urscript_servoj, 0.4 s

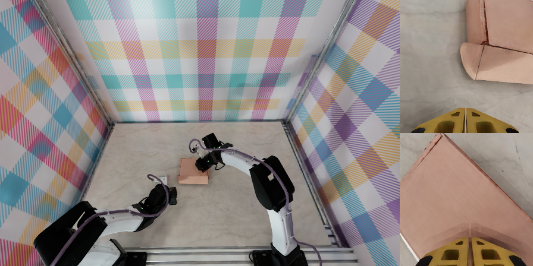R joints 31 122 87 -28 -20 -5, 399 0 54, 18 51 -84, 68 -68 -26, 0. L joints -39 85 19 26 -13 -38, 281 125 40, 71 -29 -64, -7 -93 35, 0. Camera -56 -8 860, 64 0 -77, -1 -100 -1
servoj([0.5432, 2.1296, 1.5250, -0.4967, -0.3498, -0.0938]) # right
rq_move(255) # right
servoj([-0.6811, 1.4819, 0.3263, 0.4590, -0.2275, -0.6672]) # left
rq_move(255) # left

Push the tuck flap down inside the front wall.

servoj([0.5441, 2.1411, 1.5271, -0.5086, -0.3512, -0.0891]) # right
servoj([-0.9635, 1.7347, 0.5027, 0.3970, -0.7137, -0.7167]) # left
